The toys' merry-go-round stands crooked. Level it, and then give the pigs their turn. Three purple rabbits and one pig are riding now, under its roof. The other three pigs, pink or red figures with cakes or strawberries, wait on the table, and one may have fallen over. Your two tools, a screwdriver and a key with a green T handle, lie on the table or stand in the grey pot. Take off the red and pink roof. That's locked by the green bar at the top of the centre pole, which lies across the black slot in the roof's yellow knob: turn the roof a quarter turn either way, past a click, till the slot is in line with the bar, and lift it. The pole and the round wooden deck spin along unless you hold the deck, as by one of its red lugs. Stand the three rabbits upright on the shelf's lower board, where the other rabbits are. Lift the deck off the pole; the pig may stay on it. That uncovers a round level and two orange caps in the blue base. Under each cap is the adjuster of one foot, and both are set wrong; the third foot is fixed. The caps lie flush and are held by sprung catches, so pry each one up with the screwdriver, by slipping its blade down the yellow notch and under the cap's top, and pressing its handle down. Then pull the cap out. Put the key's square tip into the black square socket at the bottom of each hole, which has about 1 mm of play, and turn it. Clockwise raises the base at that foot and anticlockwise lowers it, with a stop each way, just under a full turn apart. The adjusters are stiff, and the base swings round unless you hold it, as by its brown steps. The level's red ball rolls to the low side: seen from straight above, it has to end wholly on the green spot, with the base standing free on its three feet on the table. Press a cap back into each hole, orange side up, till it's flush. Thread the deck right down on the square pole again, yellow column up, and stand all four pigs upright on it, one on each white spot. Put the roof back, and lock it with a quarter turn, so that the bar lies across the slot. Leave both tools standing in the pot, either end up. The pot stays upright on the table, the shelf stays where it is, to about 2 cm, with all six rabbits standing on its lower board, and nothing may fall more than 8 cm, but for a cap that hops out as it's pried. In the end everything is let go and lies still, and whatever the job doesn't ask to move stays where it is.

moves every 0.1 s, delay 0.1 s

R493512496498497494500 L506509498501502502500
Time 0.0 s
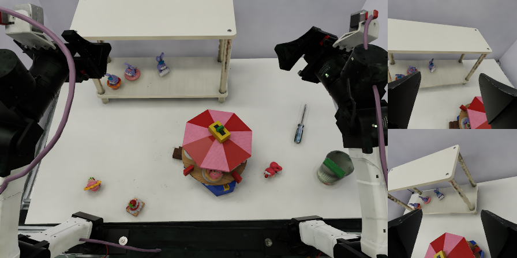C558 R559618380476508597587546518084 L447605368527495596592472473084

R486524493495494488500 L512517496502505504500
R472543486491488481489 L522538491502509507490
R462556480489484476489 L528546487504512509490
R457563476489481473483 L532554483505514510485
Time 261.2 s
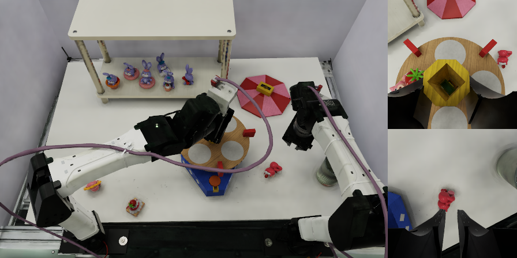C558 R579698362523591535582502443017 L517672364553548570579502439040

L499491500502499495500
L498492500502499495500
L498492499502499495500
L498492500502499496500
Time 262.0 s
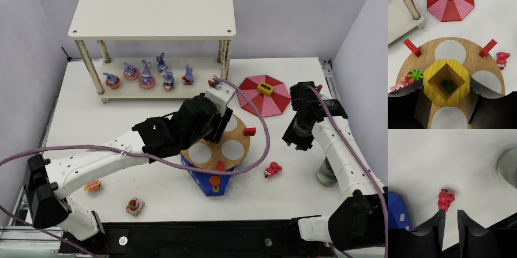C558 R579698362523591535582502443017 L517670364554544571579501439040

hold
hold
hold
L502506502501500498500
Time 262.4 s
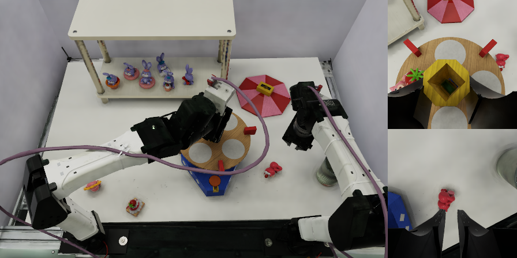C558 R579698362523591535582502443017 L516670364554544571580500439040

L505511503502500496500
L505520503502500496500
L505528503
L506533502
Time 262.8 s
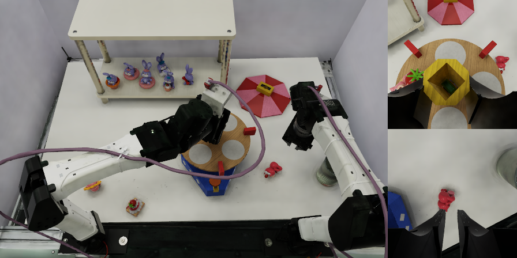C558 R579698362523591535582502443017 L516674364555541573580499440040

L505532502
L505531502501501499500
L504533501
L503534500
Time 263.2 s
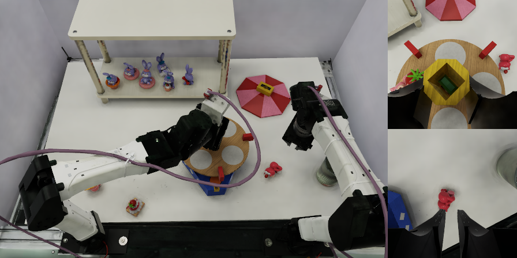C558 R579698362523591535582502443017 L517683364555539573580498440040

L502534500500501502500
L502530500
L502529500499501504500
L501530500498501504500
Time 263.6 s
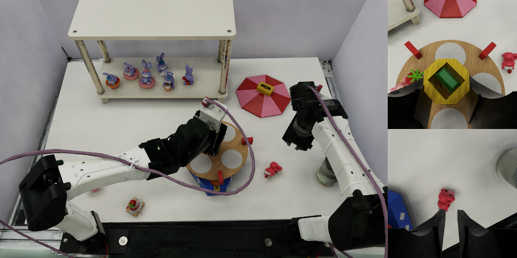C558 R579698362523591535582502443017 L517688364556537574580497441040

L501533499497501505500
L500536499496501506500
L499539498495501508500
L498538498495501508500
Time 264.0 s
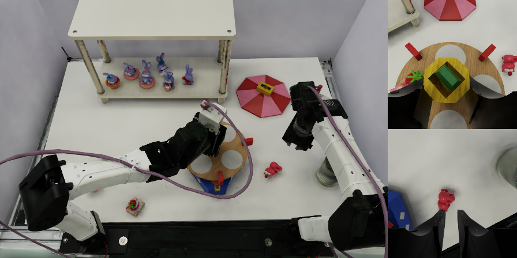C558 R579698362523591535582502443017 L517689365557534575580497441040

L498538497494502509500
L498538497494502509500
L498538496493502510500
L499538496493502510500
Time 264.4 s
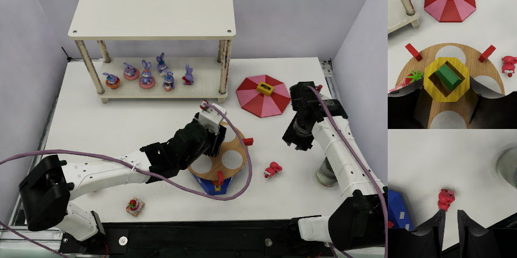C558 R579698362523591535582502443017 L517689365557533575580496441040

L499537496493502510500
L498535496493502509500
L497522495495502506500
L498506496498501503500
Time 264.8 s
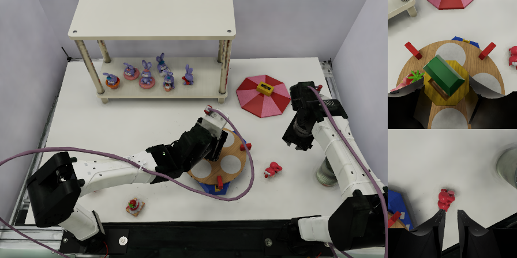C558 R579698362523591535582502443017 L517697364555539574580499440040

L497503497
L497503497
L497503498
L497503497
L497503497
L497503498
L497503498
L497503498
L498503498
